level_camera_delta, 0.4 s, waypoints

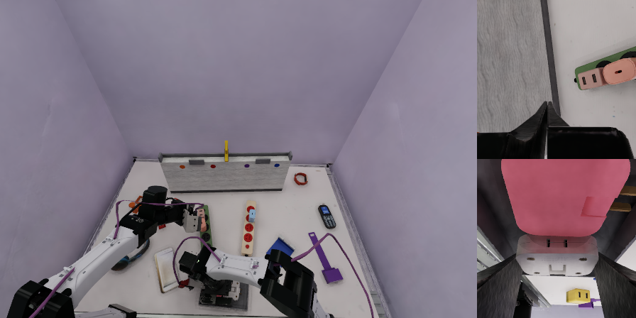R -1 853 167, 16 99 -5, 9 4 99, 66. L -157 698 414, 69 52 50, -8 74 -66, 0. Camera 880, 2 72 69, 100 -3 0

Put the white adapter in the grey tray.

R504499503504499495459 L499504499498499500500
